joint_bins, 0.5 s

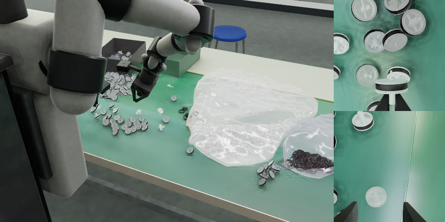R joints -65 25 -87 -81 28 19 -35, 443 8 80, 3 44 -90, 99 10 9, 34. L joints -68 53 -99 -107 12 25 -25, 356 137 66, 15 -22 -96, -97 17 -19, 4. Camera -441 -506 692, 76 34 -55, 41 -91 0

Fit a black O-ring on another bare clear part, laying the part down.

123 89 121 141 122 201 124 97 129 96 105 117 114 201 147 0
